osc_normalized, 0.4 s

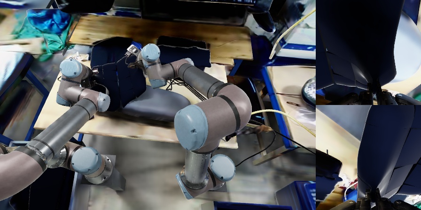R 557 127 238, 50 29 -82, -42 91 7, 10. L 466 393 244, 57 13 -81, -32 94 -7, 9. Camera -182 -9 1041, 51 1 -86, 5 -100 2

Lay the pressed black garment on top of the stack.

[0.082, -0.108, 0.007, 0.000, 0.001, -0.010, 1.00, 0.098, -0.110, 0.003, -0.001, -0.004, -0.008, 0.99]
